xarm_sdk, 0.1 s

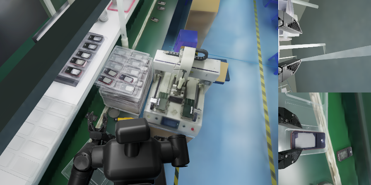R 203 235 63, 40 51 -76, 79 -61 1, 54. L 251 203 484, 75 -17 64, -14 -99 -9, 67. Camera -118 -38 1350, 50 -1 -87, -5 -100 -1
right.set_servo_cartesian([203.3, 235.2, 63.0, 179.3, -40.3, 52.5])
right.set_gripper_position(422)
left.set_servo_cartesian([250.7, 203.3, 484.4, -8.0, -49.8, 178.0])
left.set_gripper_position(531)

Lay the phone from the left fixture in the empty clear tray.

right.set_servo_cartesian([202.5, 234.4, 60.9, 179.4, -40.3, 52.4])
right.set_gripper_position(315)
left.set_servo_cartesian([250.6, 203.4, 484.4, -8.0, -49.8, 178.0])
left.set_gripper_position(526)
